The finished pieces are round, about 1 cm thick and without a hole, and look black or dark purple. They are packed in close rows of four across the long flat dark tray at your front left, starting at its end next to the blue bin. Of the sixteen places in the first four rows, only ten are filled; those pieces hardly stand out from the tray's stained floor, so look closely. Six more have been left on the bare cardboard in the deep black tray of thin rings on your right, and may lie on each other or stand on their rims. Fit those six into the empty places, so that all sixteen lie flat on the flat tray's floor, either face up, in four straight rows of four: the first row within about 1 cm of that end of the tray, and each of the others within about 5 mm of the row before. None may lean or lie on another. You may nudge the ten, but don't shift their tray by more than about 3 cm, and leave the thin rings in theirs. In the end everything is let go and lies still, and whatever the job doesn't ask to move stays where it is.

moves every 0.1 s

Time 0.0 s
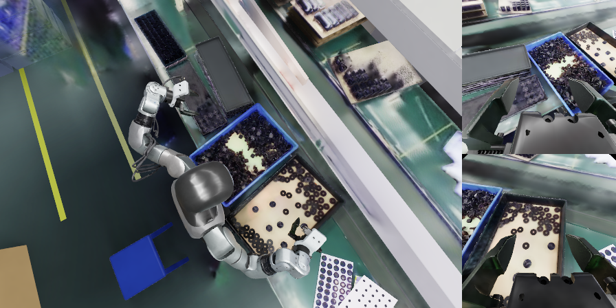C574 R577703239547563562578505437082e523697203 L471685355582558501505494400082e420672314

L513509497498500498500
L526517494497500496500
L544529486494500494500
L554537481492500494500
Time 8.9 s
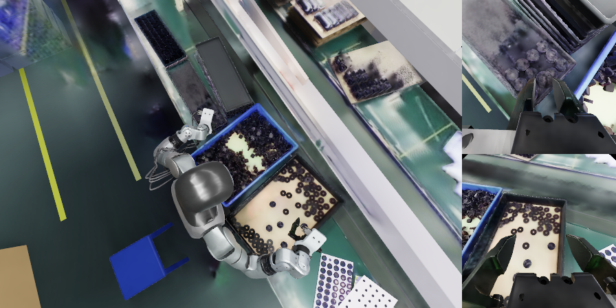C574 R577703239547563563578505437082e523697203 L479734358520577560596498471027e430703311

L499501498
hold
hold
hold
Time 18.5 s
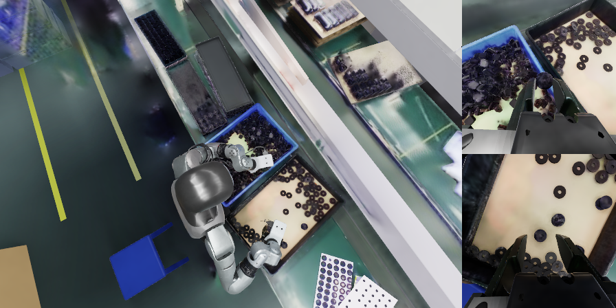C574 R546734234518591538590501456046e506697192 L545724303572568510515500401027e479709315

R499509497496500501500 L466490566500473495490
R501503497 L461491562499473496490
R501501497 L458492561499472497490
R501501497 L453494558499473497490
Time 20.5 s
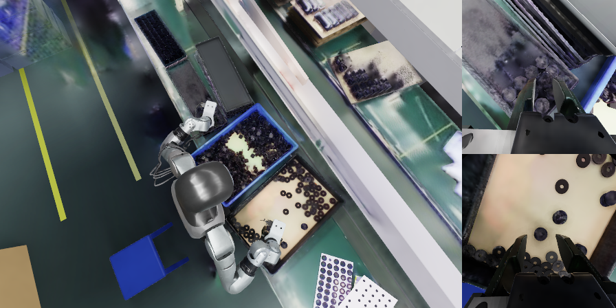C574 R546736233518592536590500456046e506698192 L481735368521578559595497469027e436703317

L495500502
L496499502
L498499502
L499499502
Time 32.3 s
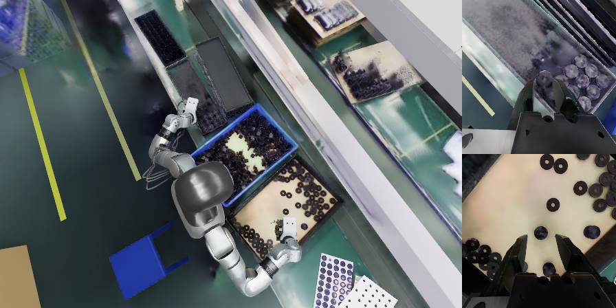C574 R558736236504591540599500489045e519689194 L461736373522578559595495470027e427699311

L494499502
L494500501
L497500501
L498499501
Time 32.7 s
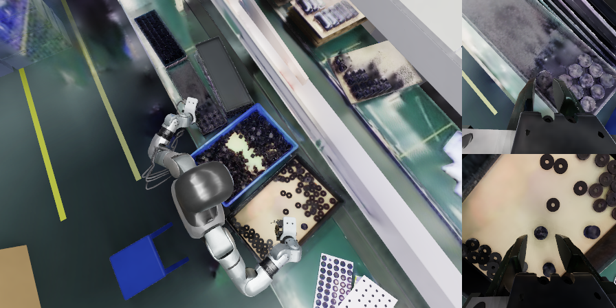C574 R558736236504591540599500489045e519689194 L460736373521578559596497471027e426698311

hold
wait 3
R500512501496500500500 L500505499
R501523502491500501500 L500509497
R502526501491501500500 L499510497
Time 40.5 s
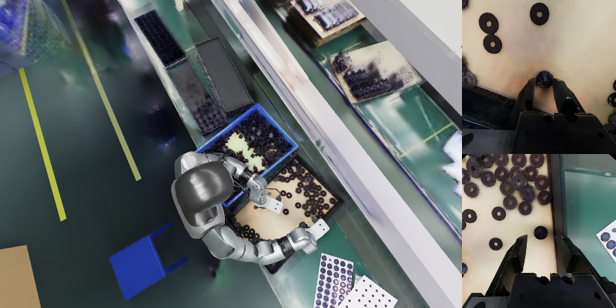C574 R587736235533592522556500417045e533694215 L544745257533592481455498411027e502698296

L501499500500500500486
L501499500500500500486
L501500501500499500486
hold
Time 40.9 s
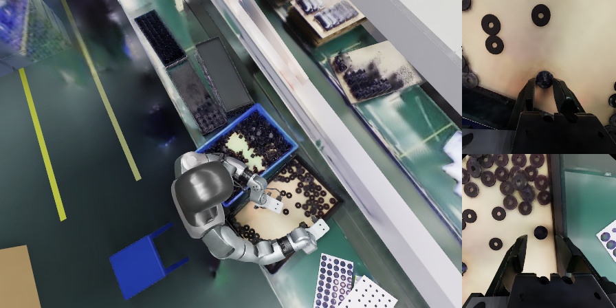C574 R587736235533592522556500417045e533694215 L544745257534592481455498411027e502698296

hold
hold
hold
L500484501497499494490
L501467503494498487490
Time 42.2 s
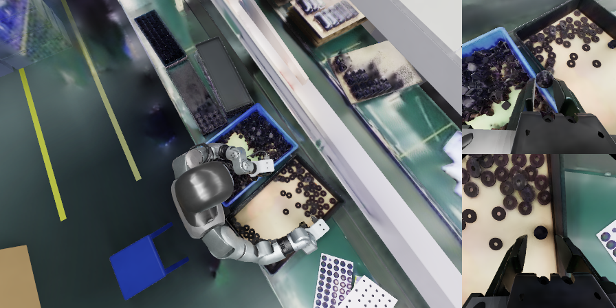C574 R587736235533592522556500417045e533694215 L546724297573569505508499400027e481708315

L474492570501472495490e464507512
L467494566500472496490e462506510
L460494565500473497490
L456494564500473498490
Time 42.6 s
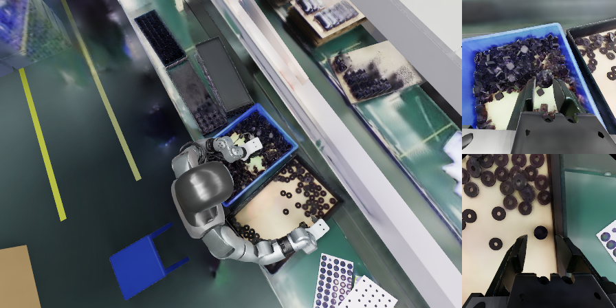C574 R587736235533592522556500417045e533694215 L533723321568567530541498409027e466710319

L451496558500475499490
L448497556500476499490
L445497552500478499490
L443497550500479498490
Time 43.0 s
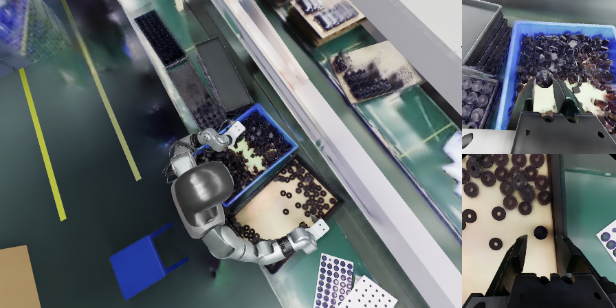C574 R587736235533592522556500417045e533694215 L514724341556568547566498425027e449708319

L440497547501481498490
L438498545501482499490e452483486
L436498546502483500490e457481485
L435498546502483500490
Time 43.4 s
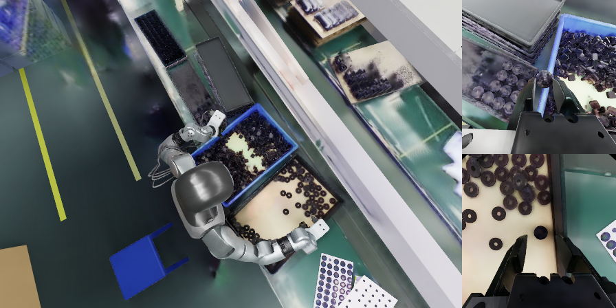C574 R587736235533592522556500417045e533694215 L492726355545569557580496440027e434703314

L434500548501482501490
L433503548500481502490
L442510551497480504490
L451516553494479505490
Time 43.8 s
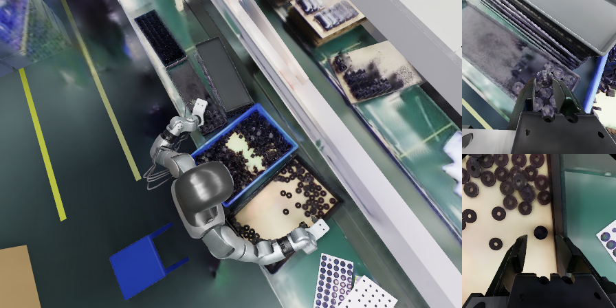C574 R587736235533592522556500417045e533694215 L473728371532570564591496460027e428699312

L469523534491484506490
L480531512488490507490
L489523499492496506490
L491511499496499505490
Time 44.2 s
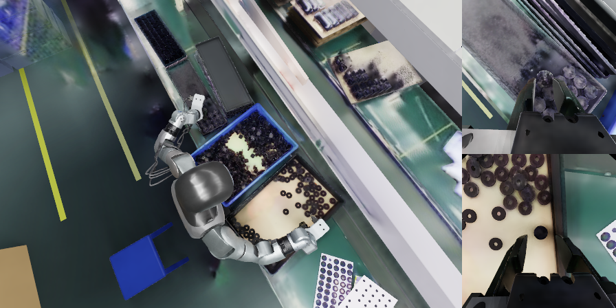C574 R587736235533592522556500417045e533694215 L469735377523578559595495470027e432699316

L493503500500499503490
L493502501
L493500502
L494500501
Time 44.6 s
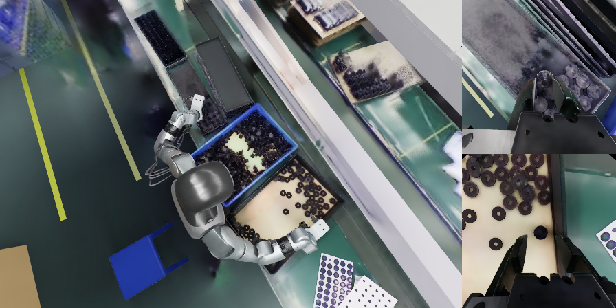C574 R587736235533592522556500417045e533694215 L467736376522578559595496470027e431699316

L495500501
L497499501
L499499501
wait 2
L499503500
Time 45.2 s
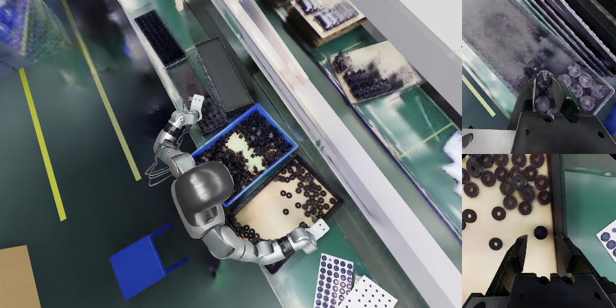C574 R587736235533592522556500417045e533694215 L467736377520578559596497471027e431699316

R501499500 L498507500
L498509499
L499510497
L499507497
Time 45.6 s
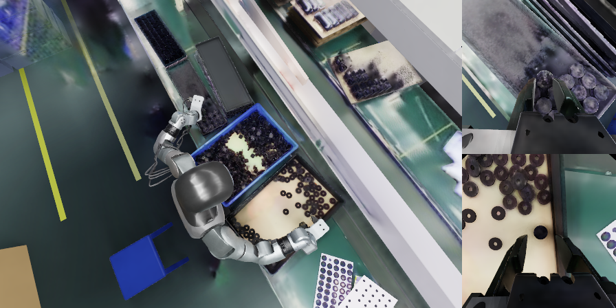C574 R587736235533592522556500417045e533694215 L466738377520578560596498471027e431699315

L499506496
L499505495
L500505495
L501504496
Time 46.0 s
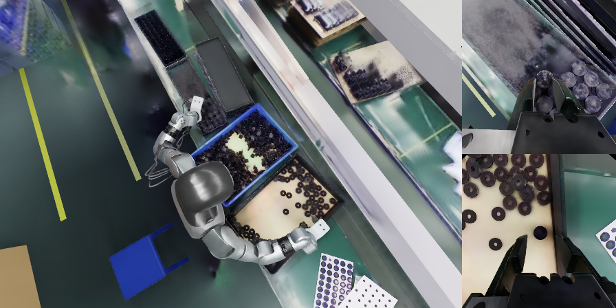C574 R587736235533592522556499417045e533694215 L466739376520578559596498471027e431700315

L501505497
L501505498
L501505498
L501505498
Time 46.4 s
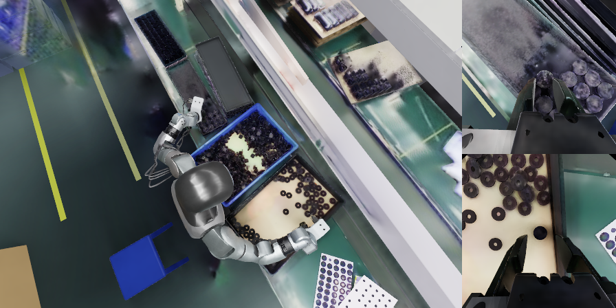C574 R587736235533592522556499417045e533694215 L466739376520578560596498471027e431700315

L501504498
L501503498
L500503498
L500503498
L500503498
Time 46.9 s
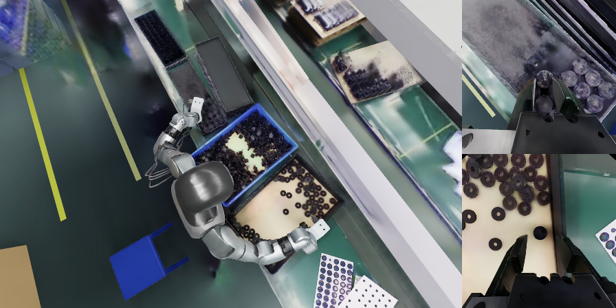C574 R587736235533592522556499417045e533694215 L466740376520578559596498471027e431700314

hold
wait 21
R499500500
R499500500
R500500501
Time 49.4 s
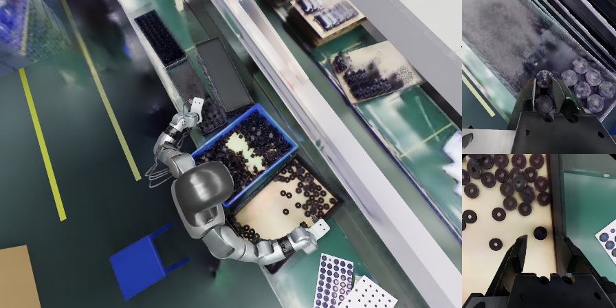C574 R587736235533592522556499417045e533694215 L466740375520578559596497471027e431700314

hold
hold
hold
R499501500
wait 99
R501500500
hold
hold
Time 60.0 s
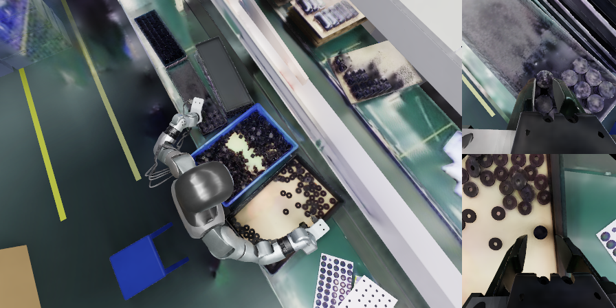C574 R587736235533592522556500417045e533694215 L466740375520578559596497471027e431700314

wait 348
R499500500
hold
hold
hold
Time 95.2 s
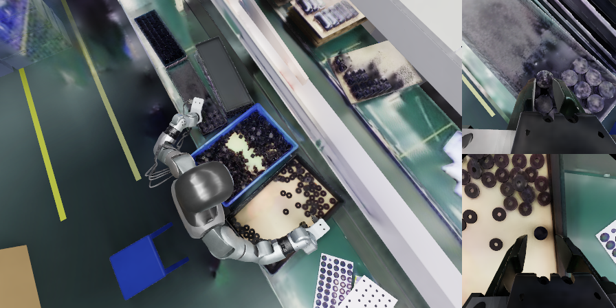C574 R587736235533592522556500417045e533694215 L466740375520578559596497471027e431700314

hold
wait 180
R501511502498500504492
R502521503495500507492
R501525501495500507495
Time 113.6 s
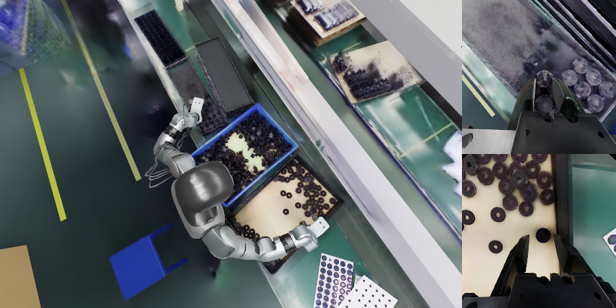C574 R587740236528594520556501417038e534693218 L466740375520578559596497471027e431700314

R500523498495500504500
R500513497497500501500
R502504499
R503499500499500499474
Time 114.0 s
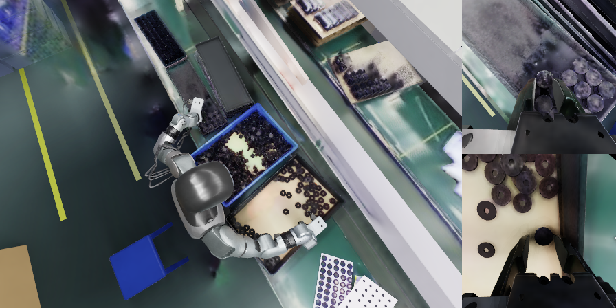C574 R587745235526595518556500417032e535693220 L466740375520578559596497471027e431700314

R502498500499500500474
R501498500499500500485
R501498500500499499486
R501499500500500499486
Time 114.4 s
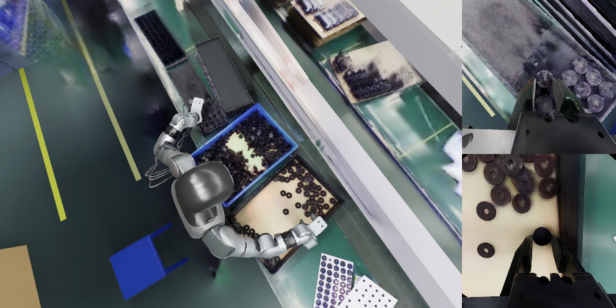C574 R587744235526595517556500417027e535693220 L466740375520578559596497471027e431700314

hold
hold
hold
R497485502501498498490 L500500500500500500514
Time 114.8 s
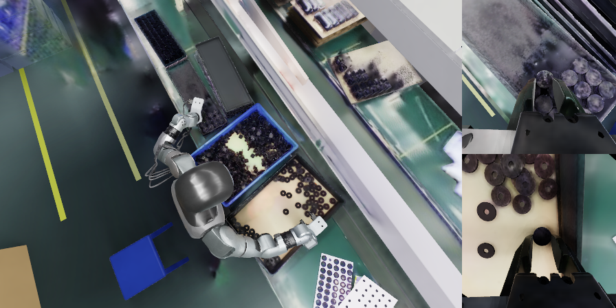C574 R587744235527595517556500417027e534693219 L466740375520578559596497471028e431700314

R494469504503495496490 L500499500500500500510
R474469517503482496490 L500498501500500500507
R454480531503470498490 L500498501
R440491544503460499490 L501493503
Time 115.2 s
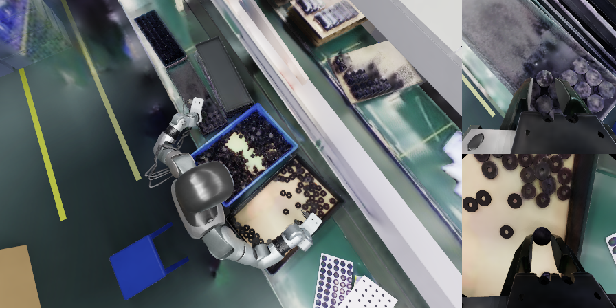C574 R577736240526593525573498431027e530694211 L466740376520578559596498471036e431700314

R438494544503458500490 L502489504
R436496543503458500490 L507480493503504499500
R435498541502458501490 L511474480507509497500
R439506537500461501490 L530469465510515495500
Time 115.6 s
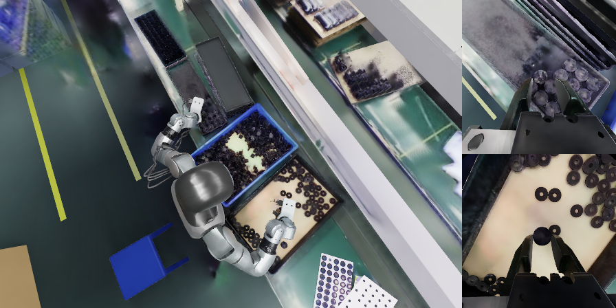C574 R556734254511593536597498475027e527696206 L468734372524575561594498465036e429700313

R443513533498464502490 L546467459510519495500
R462522520496477502490 L560472457508520495500
R479527510495488501490 L565481455505520496500
R494522502496497500490 L568491455502519497510
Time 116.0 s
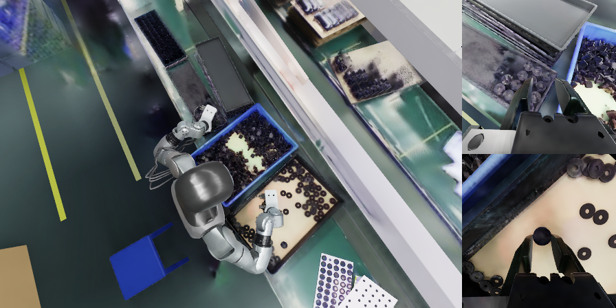C574 R543741261499594533600500502027e527697208 L488724359542566562583498445038e432703313

R499514500 L568495456501518499510
R500506499499500500520 L566498455500519500506
R499503500500501501520 L564501453499520501500
R499500499500501501514 L560503449499521502500
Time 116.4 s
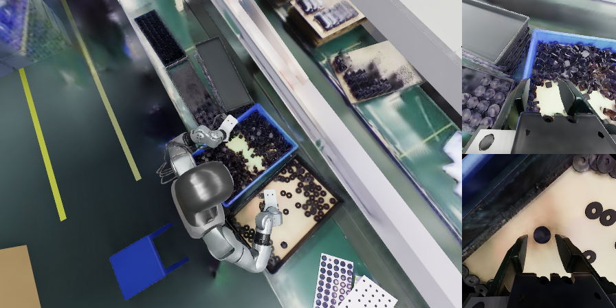C574 R543743261500595532600500502044e526698209 L513720344558563552569497427045e447706320

R499498499 L558504446499523503500
R500484498503502501500 L554506441498525503500
R501470497506502501500 L551506439499526503500
R509467479508512500500 L546507434499528504500
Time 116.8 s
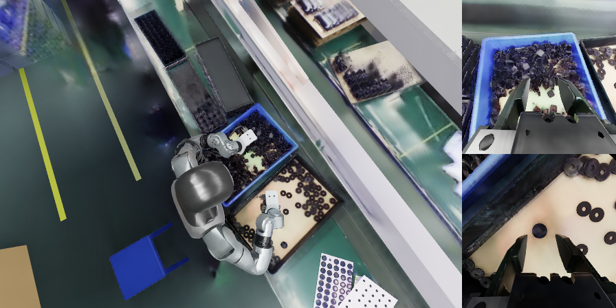C574 R544738259501594534600499499045e526696206 L533720324570563532544496410045e464708321

R515472461508521500500 L544507433500529504500e546497494
R522482447507530500500 L537507430501529504500e543496491
R528486443507532498500 L533508428501530504500
R530492440506534497500 L523508423501530504500
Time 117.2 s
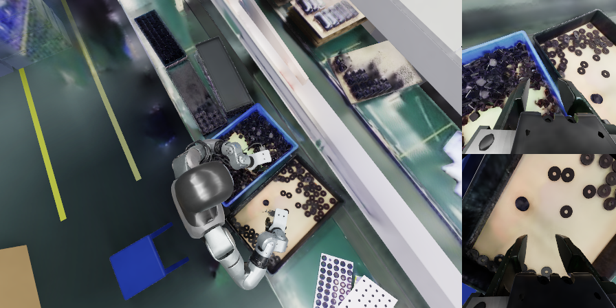C574 R550733241513592537594501467045e517695196 L546721300575566507511497401045e479707318

R532493437504534497500 L514509423502529505500
R529497439503533497500 L502512422502528508500
R527500440502531498500 L495514422503528510500
R518508456500523500500 L491524430505528516500
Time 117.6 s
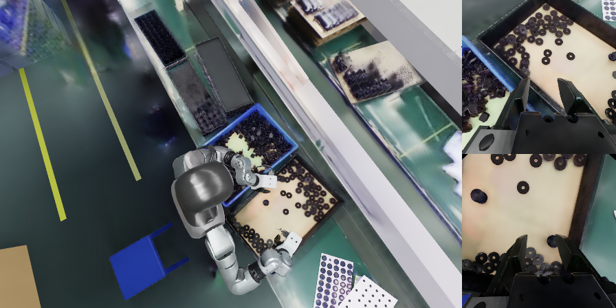C574 R560733222528590533576500435045e510696192 L547725273567573484479498402045e490706309

R512514468497515502500 L489533436507528520500
R504512483497508503500 L491536457508521521500e525486470
R501507490498504502500 L493534472509516519500e520486474
R499504495 L498520488507509511500
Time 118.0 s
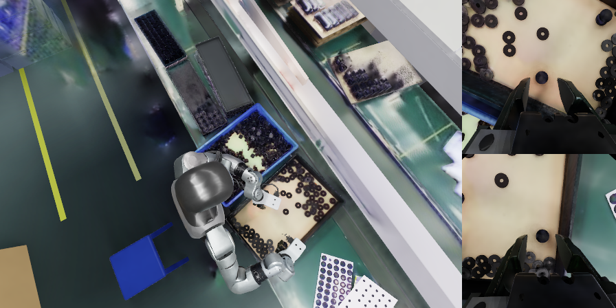C574 R563736217529591529570500429045e510696192 L544736258543587476457497410045e498702300

R499502495 L500509497505504504500
R498502496 L500501497
R498502496 L501497495
R499501496 L501496495
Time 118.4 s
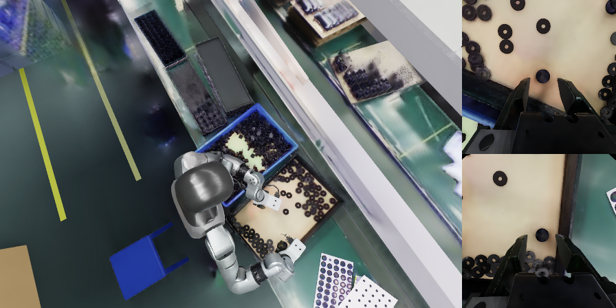C574 R562736216529592528570500428045e510696192 L543739259540589478456498410045e499701299

R500500497 L501496495
R500500498 L501496497
L501498498
L501499499
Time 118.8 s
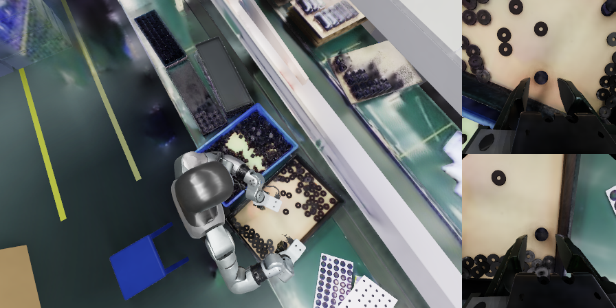C574 R562736216529592528569500428045e510696192 L544738258541589478455498411045e500700298

hold
hold
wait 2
L501509501502500504500
L502518502504500508500
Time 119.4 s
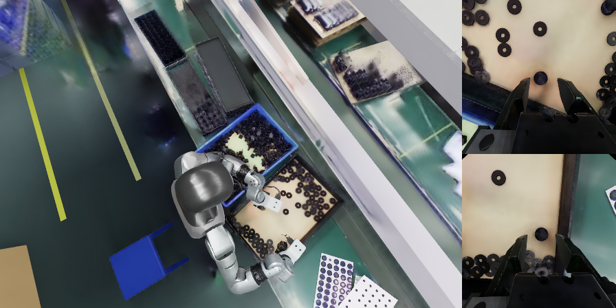C574 R562736216529592528569500428045e510696192 L544739258539590478454498411045e500700298

L502522503504500507500
L501522504502499505500
L501514503
L501507502
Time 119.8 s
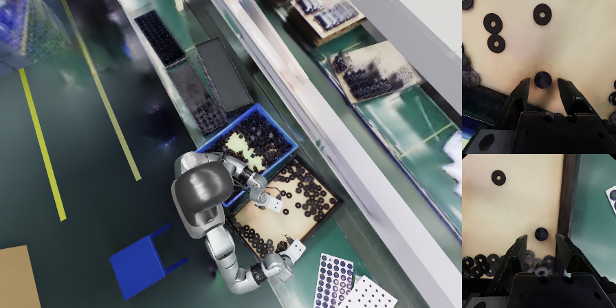C574 R562736216529592528569500428045e510696192 L544745258534592481455498411045e502698297

L500502501501500500467
L500500500500500500467
L500500500500500500479
L500499500500500500486
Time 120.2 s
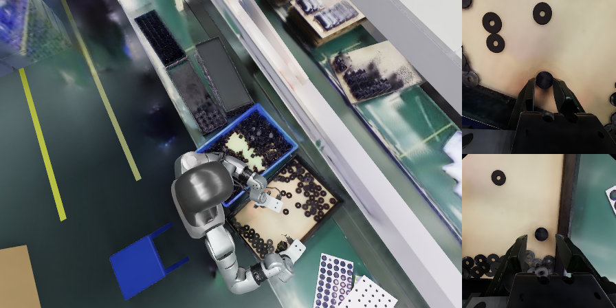C574 R562736216529592528569500428045e510696192 L544745258534592481455498411027e501699297

L501499501500499500486
L500500500500500500486
L501484502497499494490
L501468503494498488490
L500451514490491481490
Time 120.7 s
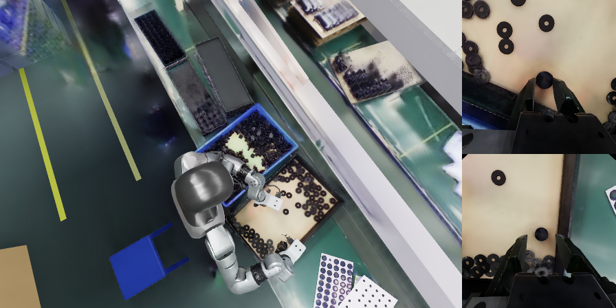C574 R562736216529592528569500428045e510696192 L545740260542588480458499409027e499701300

L501443529489484476490
L504451547491478477490
L509462560494476480490
L507476568497475486490
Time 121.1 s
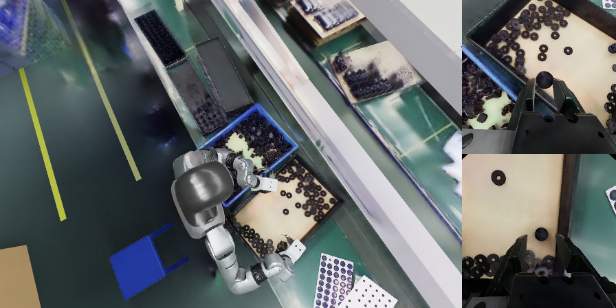C574 R562736216529592528569500428045e510696192 L547725277566574487481499402027e489707309

L504483572498474489490
L494488574499472491490
L485490574500471493490
L473492570501471495490
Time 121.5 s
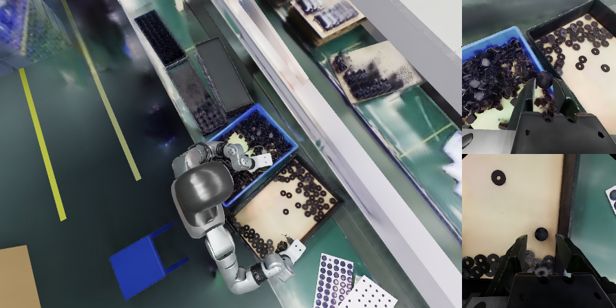C574 R562736216529592528569500428045e510696192 L544723303573568511516499401027e478708317

L467493568501471496490
L460495562500473497490
L457495562500474498490
L453496559500475498490
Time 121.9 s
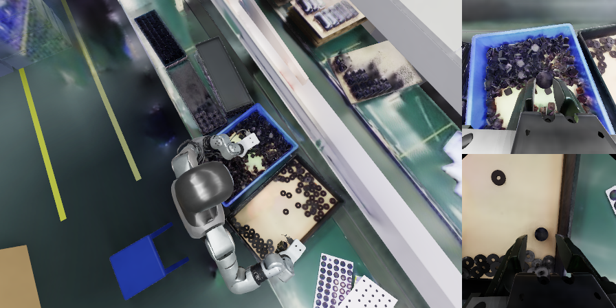C574 R562736216529592528569500428045e510696192 L530723326566567535548499412027e463709320

L450497557500476499490
L448497554500477498490
L446497553500479498490
L443498550500481499490
